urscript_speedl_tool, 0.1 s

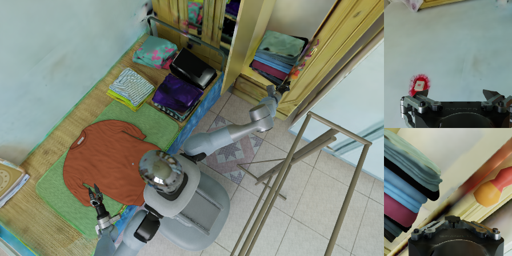R 657 1277 872, 67 22 71, 62 -69 -37, 0. L -569 1308 194, -34 -38 86, -14 93 35, 102. Camera 1613, 0 92 39, 100 0 0

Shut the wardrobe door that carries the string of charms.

speedl(in_tool([0.084, -0.059, 0.094, 0.03, -0.04, -0.02]), a=5) # right
rq_move(255) # right
speedl(in_tool([0.000, 0.000, 0.000, 0.00, 0.00, 0.00]), a=5) # left
rq_move(0) # left
